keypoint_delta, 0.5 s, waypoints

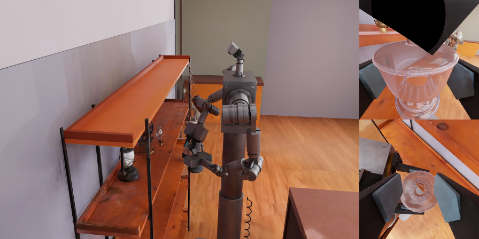R 56 844 1803, -43 83 -35, -63 0 77, 44. L 57 894 1806, -50 10 86, 86 0 51, 66. Camera 860, 0 34 94, 100 0 0

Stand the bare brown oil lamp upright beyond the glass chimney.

R499501499493502511508502494 L500500500488500493512500507
